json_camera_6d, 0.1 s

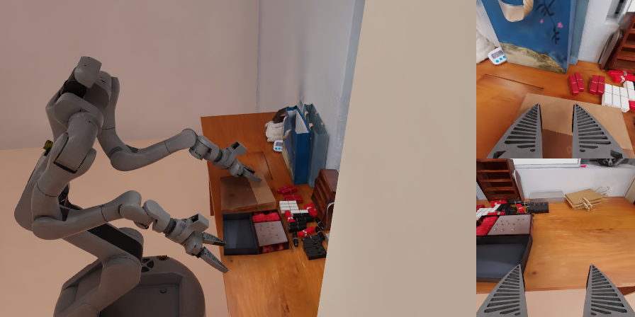R -51 356 1676, 74 52 44, 10 56 -82, 119. L 77 79 2081, 67 38 64, 43 51 -75, 59. Base. Camera 1328, 0 -83 -56
{"right": {"position": [-0.051, 0.356, 1.676], "rotation": [0.669, -0.647, -0.365, 0.095, 0.562, -0.822], "gripper": 0.119}, "left": {"position": [0.077, 0.079, 2.081], "rotation": [0.606, -0.774, -0.182, 0.426, 0.509, -0.748], "gripper": 0.059}, "base": [0.000, 0.000, 0.000]}

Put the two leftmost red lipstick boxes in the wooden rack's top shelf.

{"right": {"position": [-0.051, 0.356, 1.676], "rotation": [0.668, -0.648, -0.366, 0.095, 0.562, -0.822], "gripper": 0.119}, "left": {"position": [0.077, 0.079, 2.081], "rotation": [0.606, -0.774, -0.182, 0.426, 0.510, -0.748], "gripper": 0.060}, "base": [0.008, -0.006, 0.000]}
